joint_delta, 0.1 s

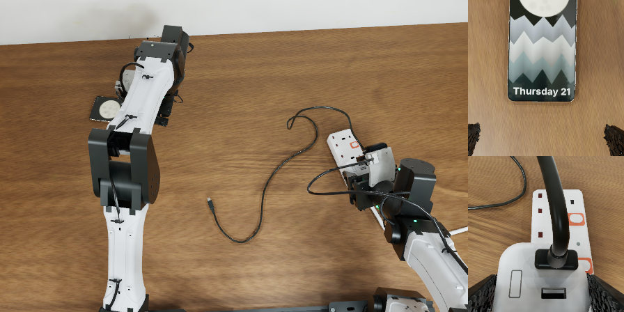R joints -9 68 20 5 -17 -16, 302 -244 78, 73 19 -65, 24 -97 0, 56. L joints -11 142 127 -69 -24 -89, 507 226 69, 16 39 -91, 98 -19 9, 85. Camera 10 26 902, 39 1 -92, -4 -100 -3

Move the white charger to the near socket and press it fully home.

R485507494503494498460 L500500500500500500501
